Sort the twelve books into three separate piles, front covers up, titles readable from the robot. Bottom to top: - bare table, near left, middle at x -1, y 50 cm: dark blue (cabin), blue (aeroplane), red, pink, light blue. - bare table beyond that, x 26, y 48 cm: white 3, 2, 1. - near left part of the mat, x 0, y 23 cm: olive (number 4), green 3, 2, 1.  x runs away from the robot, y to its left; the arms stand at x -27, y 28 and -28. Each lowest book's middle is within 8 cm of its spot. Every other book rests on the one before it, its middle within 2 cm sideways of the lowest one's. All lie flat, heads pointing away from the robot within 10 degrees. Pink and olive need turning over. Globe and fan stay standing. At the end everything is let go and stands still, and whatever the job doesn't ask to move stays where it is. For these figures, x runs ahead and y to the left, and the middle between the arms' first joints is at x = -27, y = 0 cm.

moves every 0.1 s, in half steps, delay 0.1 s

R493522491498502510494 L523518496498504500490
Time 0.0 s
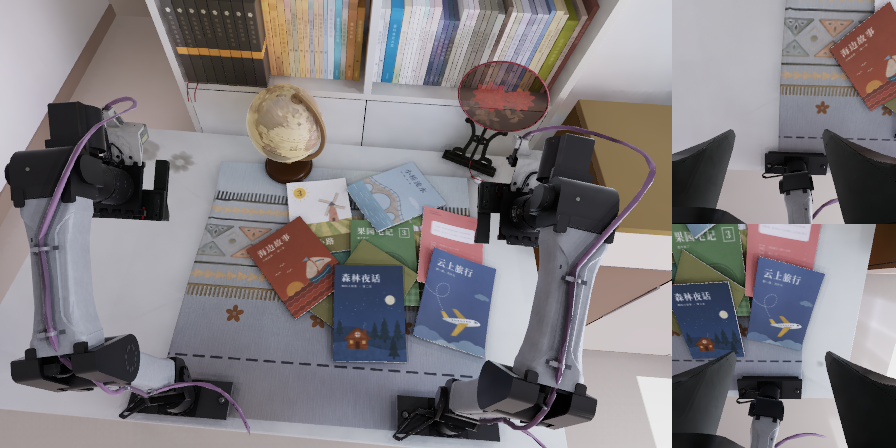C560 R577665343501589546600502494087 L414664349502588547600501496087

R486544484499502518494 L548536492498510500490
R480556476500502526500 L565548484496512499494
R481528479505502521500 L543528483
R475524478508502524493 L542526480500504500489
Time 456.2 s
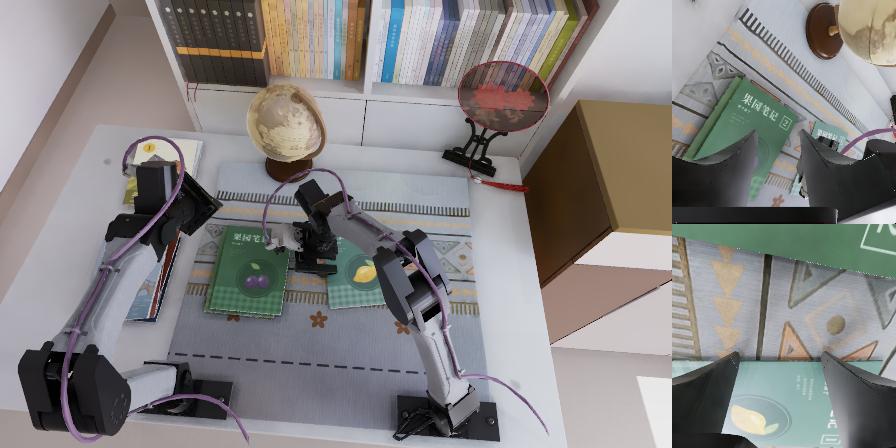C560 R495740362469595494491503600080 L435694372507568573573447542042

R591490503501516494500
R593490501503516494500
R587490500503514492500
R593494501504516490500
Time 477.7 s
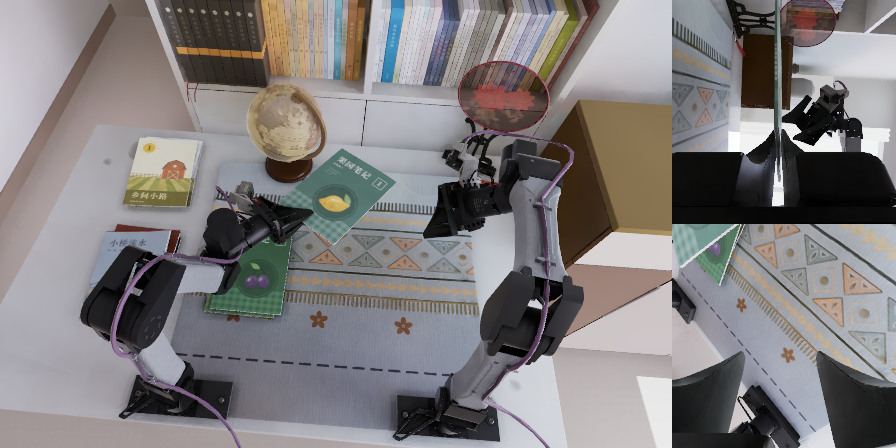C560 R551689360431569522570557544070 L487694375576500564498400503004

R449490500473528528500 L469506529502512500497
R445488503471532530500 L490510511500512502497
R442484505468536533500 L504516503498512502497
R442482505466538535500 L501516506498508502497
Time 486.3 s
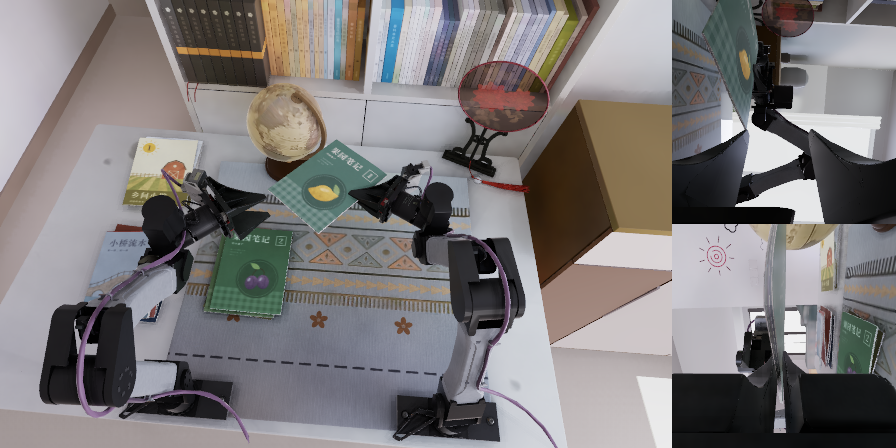C560 R511695387416500555498600497004 L467678366580500560498400502059

L500490500
hold
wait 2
R482498477498492498497 L497500504499498508500
R461496453497484495497 L495502507499496518500
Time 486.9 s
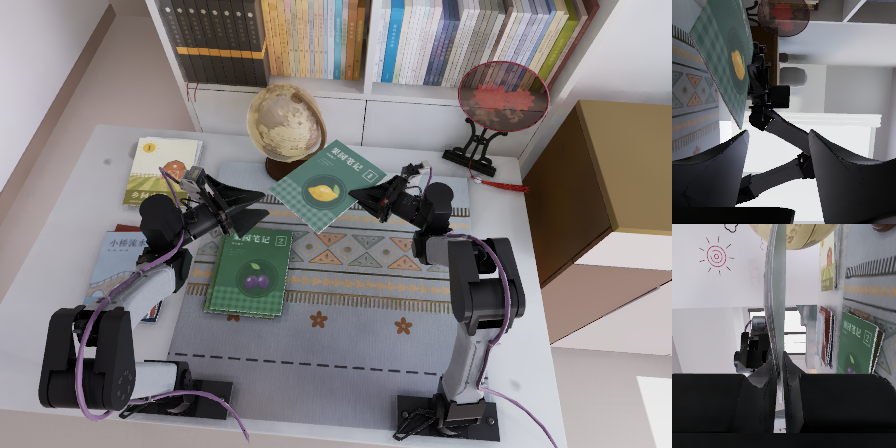C560 R511695387416500555498600497004 L467677366580502560499400505059

R445492430495476493497 L492496511508494526500
R437488415497472491497 L490492514515494531500
R440482411501470492497 L485496518517494535500
R444484412503470492497 L483500519516492537500
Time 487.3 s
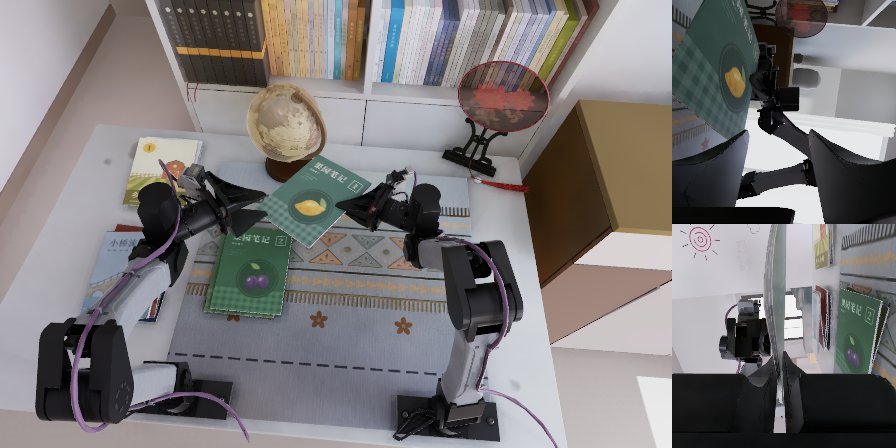C560 R501697377410506543503600491004 L466677367579514560510401509059

R443498418502468490497 L479500519518492539500
R440508421500466490497 L477500518518494541500
R444508432504468490497 L477500518518494539500
R442508448506466491497 L472500520518496541500
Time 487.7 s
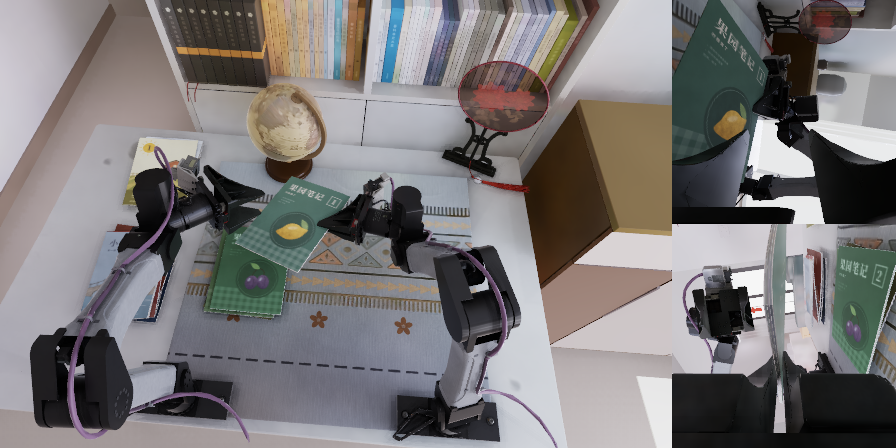C560 R490701366405514527510599487004 L464678368574526562527404509059

R435512463508464491497 L469504517515496543500
R439510476509468493497 L471504518514496541500
R437528486507468493497 L471506518514498541500
R437542492503468492497 L469510515510498540500
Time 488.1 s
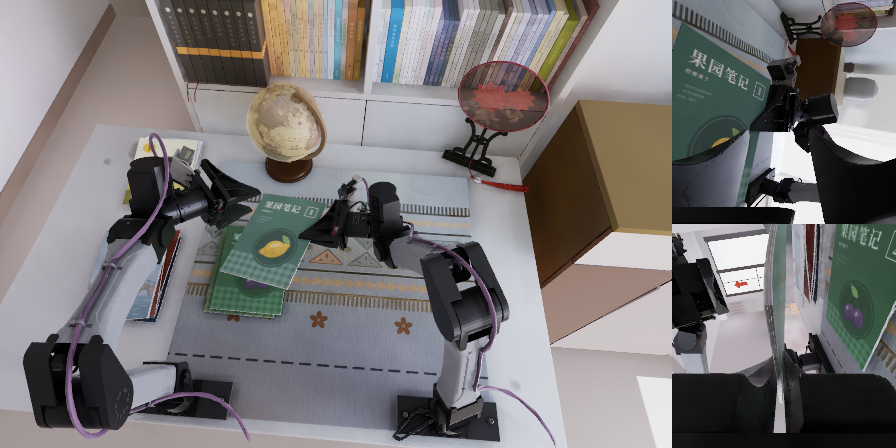C560 R480704362403519511518598489004 L460677368568538563543410507059

R434542497505468493497 L467512517508498538500
R452526494505476497497 L473514518507500530500
R462518496506480499497 L475518518506500527500
R468514499504482499497 L477524515502500525500
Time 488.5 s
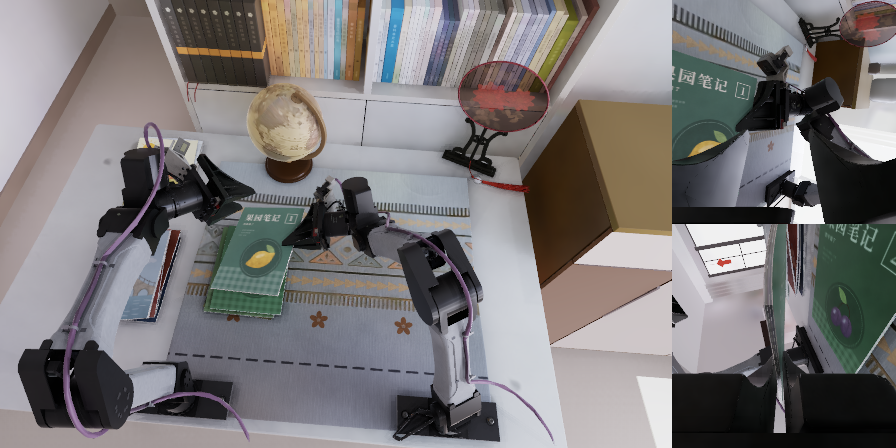C560 R471711362403524500524597492004 L457676368562545564555417505059

R470518499504482499497 L477524515500500524500
R470518495502484500497 L479520515501500520500
R475514492502486500497 L481520515501498518500
R481508493500488502497 L484520514499498516500
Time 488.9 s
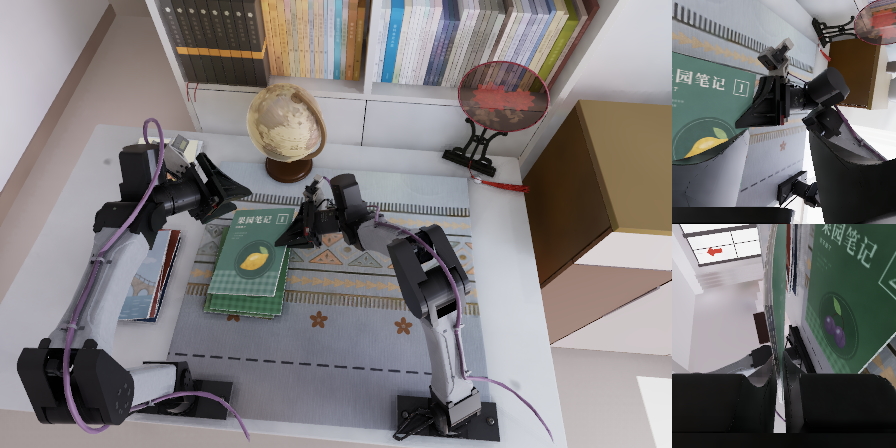C560 R467715363404526495526596494004 L454677369559550564562422504059

R483506493500488502497 L486520512498498514500
R485506493498488502497 L486518512498500514500
R483506493498488500497 L486520512498500514500
R483506491498488500497 L488520514498500512500
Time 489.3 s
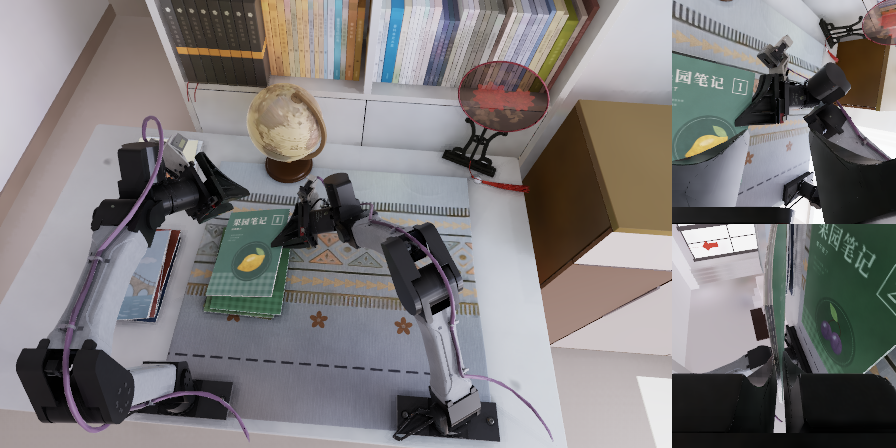C560 R464717364404527492528596495004 L453677368556553564565424505059

R487502492500490502497 L490520513498500510500
R493498491499492504497 L490520513499500508500
R495496491497492504497 L492520511497498508500
R497496491497494504497 L492520511497498506500
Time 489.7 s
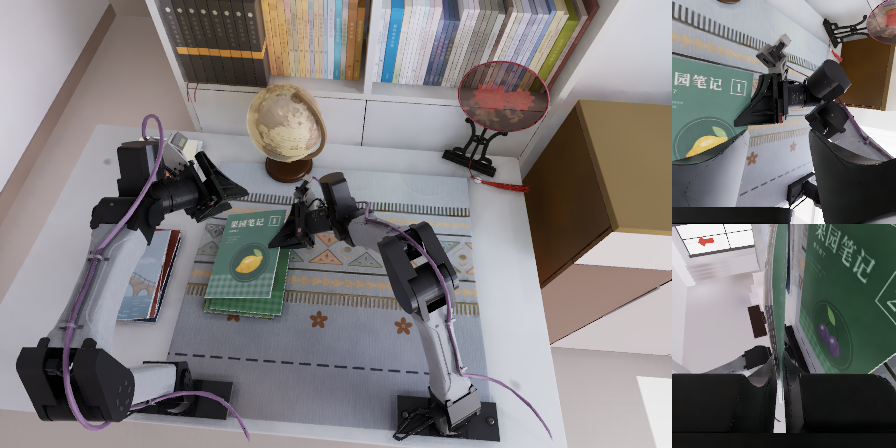C560 R463718364404528491528596496004 L452678369555554564567426504059

R497496491497494504497 L495516507
R498496489497494504497 L497510504
R497496491498494502497 L500504502
R497498493
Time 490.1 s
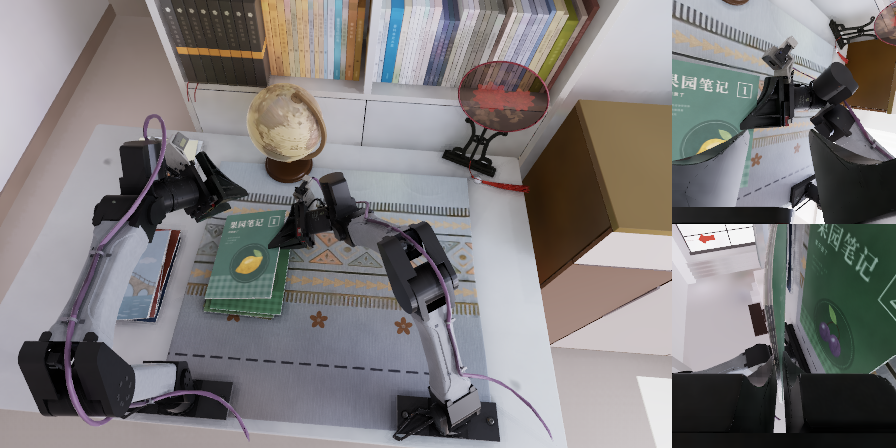C560 R463718363404527489527596496004 L452679370554555564568427505059

R499498496
R498500498
hold
hold
